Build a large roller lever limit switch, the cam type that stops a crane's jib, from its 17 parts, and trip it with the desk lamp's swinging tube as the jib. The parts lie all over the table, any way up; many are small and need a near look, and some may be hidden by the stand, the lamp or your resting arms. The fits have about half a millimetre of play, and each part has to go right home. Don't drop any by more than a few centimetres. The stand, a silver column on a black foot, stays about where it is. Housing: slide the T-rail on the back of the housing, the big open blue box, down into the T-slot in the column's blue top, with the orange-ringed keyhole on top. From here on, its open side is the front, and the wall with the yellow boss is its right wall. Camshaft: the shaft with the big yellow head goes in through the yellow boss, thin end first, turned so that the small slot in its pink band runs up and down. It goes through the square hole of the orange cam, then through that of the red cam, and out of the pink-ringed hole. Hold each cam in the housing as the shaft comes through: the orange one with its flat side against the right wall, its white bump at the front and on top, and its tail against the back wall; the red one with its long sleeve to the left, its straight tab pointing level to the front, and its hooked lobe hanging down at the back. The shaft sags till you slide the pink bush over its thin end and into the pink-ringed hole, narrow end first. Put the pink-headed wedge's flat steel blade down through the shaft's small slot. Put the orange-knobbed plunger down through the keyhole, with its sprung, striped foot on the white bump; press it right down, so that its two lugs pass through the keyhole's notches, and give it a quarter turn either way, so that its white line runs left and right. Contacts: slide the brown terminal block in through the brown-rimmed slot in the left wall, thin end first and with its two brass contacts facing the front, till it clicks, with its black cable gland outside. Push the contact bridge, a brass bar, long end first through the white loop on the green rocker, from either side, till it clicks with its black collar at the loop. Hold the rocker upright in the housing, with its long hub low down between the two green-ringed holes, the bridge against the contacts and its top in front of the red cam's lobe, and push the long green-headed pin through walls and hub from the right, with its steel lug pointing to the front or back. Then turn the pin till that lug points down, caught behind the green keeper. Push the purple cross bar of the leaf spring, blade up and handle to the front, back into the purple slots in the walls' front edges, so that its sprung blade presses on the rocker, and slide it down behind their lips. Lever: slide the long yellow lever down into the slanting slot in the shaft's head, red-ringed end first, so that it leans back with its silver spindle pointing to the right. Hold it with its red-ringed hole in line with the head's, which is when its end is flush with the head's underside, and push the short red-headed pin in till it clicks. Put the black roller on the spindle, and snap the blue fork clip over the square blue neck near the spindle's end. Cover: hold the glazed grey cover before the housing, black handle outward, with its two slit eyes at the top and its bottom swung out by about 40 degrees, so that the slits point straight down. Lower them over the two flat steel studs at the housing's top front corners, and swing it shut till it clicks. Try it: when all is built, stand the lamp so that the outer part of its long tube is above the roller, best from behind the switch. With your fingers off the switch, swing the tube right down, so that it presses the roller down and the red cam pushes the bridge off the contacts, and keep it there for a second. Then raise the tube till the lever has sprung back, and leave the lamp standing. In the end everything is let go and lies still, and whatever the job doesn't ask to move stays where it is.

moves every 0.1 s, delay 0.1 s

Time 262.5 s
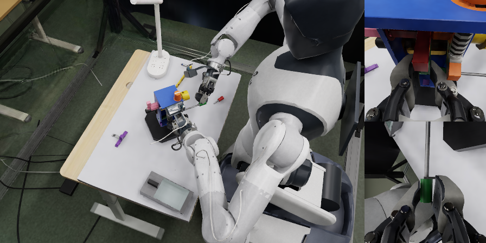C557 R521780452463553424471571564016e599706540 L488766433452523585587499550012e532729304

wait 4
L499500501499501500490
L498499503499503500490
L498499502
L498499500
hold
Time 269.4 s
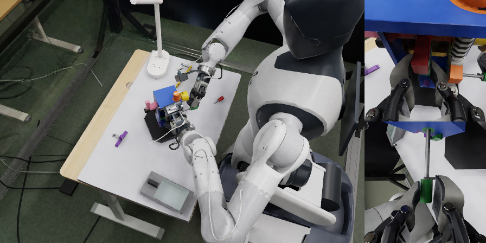C557 R511781446464552422470572562016e587706536 L487766433453524585588501548013e531728305

R483497498 L504501501
R482496499 L505501502
R481495499500502502500 L506502502
R484495501500502502500 L507502502501502498508
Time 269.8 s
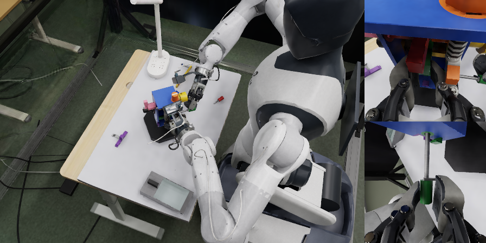C557 R508781444464552422470573562017e583706535 L486765433452523585587501549014e531728305

R489497500 L506501502
R490498499 L505501502
R490498499 L505501502
R491498499 L505501502
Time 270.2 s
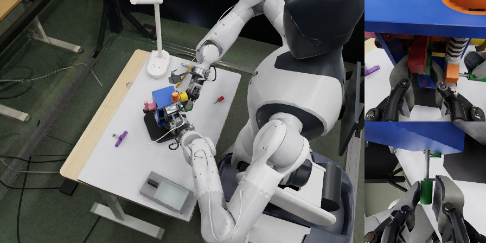C557 R504781444463552423470572562016e581706533 L486765433453523585588500548014e531728305

R490498499 L506501502
R491498499 L506501502
R493498500e500504500 L505501501
R496498501e502504501 L505501501
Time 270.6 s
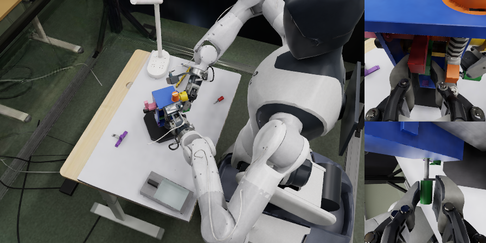C557 R502781443463552423470572563016e579706533 L486765433453523585588500548014e531728305

R497498501 L505501501
R497498502 L505501501
R497498502 L505501501
R497498502 L504501501
R497498501 L504501501
R497498501 L504501501
R497498501 L504501501
R497498501 L504501501
R497498501 L504501501
R498498501 L504501501
R498498501 L504501501
R499499501500501501490 L503501501
R500500500 L503501501
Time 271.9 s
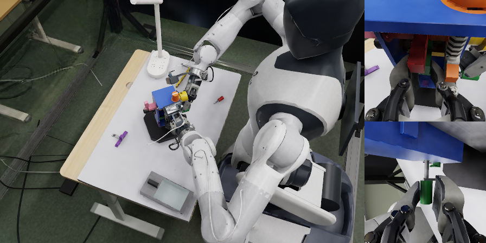C557 R502780443463552423470572563016e579707533 L487765433453523585588500548014e531728304

R500500500500500500514 L503501501
R500500500500500500510 L503501501
R501500500500500500508 L503501501
R503502499 L503501501
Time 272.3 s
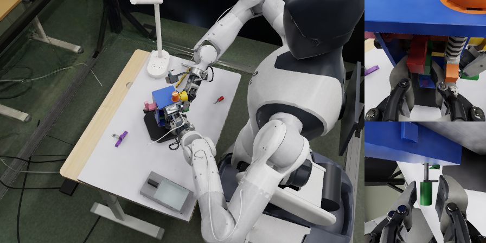C557 R501780443462551423470572563026e579707533 L487765433453523585588500548014e531728304

R503502499 L503501501
R503502499 L503501501
R503502499 L503501501
R503502499 L503501501
R503502499 L503501501
R503502499 L503501501
R502501500 L503501501
L503501501
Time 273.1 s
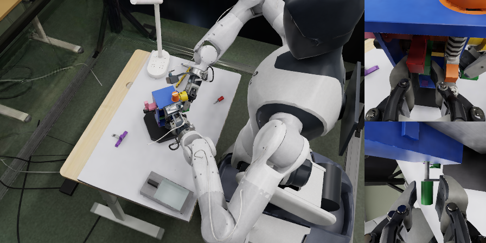C557 R501780443462551423470572563026e580707533 L487765433454523585588500548014e531728304

L503501501
L503502501
L503501501
L503501501
L503502501
L503501501
L503501501
R504495508 L503502501
R508490515 L503501501
R512490514495505503500 L503501501
R514493509492509506500 L503502501
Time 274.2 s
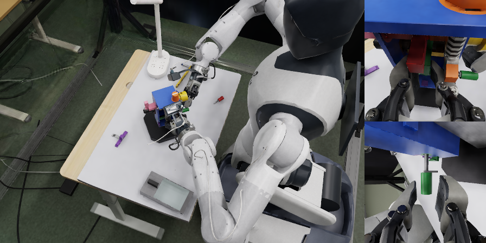C557 R503778447461550423470572563026e584707535 L487765433454523586588500548014e531728304

R514500503493507503500 L503501501
R508502499492508502500 L503502501
R503503499490511504500 L503502501
R504506500489513504500 L503502501
